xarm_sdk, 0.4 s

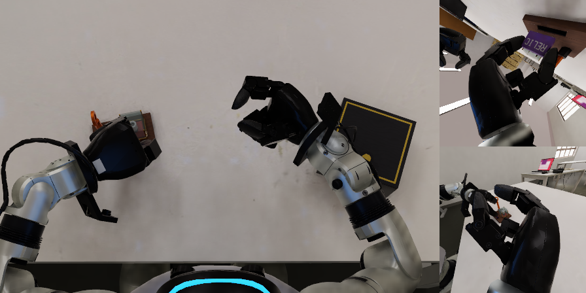R 294 -41 198, -30 89 35, 95 31 2, 21, tips 5 70 130, 4 100 126, -40 44 61. L 297 149 47, 48 9 -87, -20 98 -1, 45, tips -5 -59 132, -5 -111 135, -41 -42 56. Camera 0 -15 874, 34 0 -94, -2 -100 -1
right.set_servo_cartesian([294.3, -41.1, 197.7, 4.1, -69.4, -75.6])
right.set_gripper_position(191)
right.move_thumb(5.3, 70.3, 130.1)
right.move_index(3.8, 99.7, 125.9)
right.move_middle(-40.2, 44.3, 60.9)
left.set_servo_cartesian([297.3, 149.3, 46.8, -179.5, 29.4, -168.5])
left.set_gripper_position(407)
left.move_thumb(-4.7, -58.5, 132.3)
left.move_index(-5.4, -111.0, 134.8)
left.move_middle(-40.8, -41.9, 55.8)

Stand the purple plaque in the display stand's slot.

right.set_servo_cartesian([294.2, -41.1, 197.8, 4.1, -69.4, -75.6])
right.set_gripper_position(245)
right.move_thumb(5.4, 70.9, 130.0)
right.move_index(3.9, 99.0, 125.7)
left.set_servo_cartesian([300.0, 154.2, 41.1, -179.6, 29.7, -167.5])
left.set_gripper_position(0)
left.move_thumb(-4.8, -58.0, 132.3)
left.move_index(-5.6, -111.7, 134.9)
